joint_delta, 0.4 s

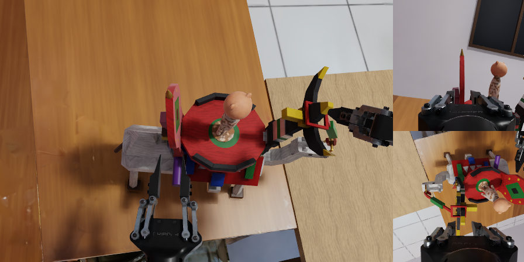R joints 72 48 -89 119 -4 0 -54, 491 -58 380, 52 20 -83, 9 95 29, 30. L joints 27 -30 58 -126 -40 -29 -68, 465 151 272, 99 -10 -1, -10 -98 18, 30. Camera 294 213 872, 34 -16 -93, -6 -99 14

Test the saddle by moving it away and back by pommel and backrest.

R482512494490486491513501 L483487487521469505520500
